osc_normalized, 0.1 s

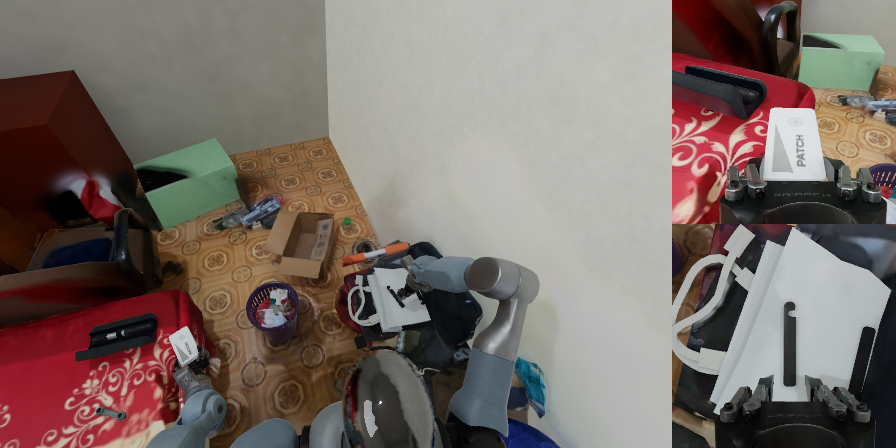R 539 -223 521, 16 8 -98, 44 -90 0, 35. L 302 539 690, 68 49 -55, 58 -81 0, 63. Camera -67 77 1722, 65 -3 -76, -5 -100 -1

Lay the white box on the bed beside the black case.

[0.006, -0.002, -0.013, 0.000, 0.000, 0.000, 0.33, -0.095, 0.146, -0.007, 0.009, 0.004, 0.203, 0.14]
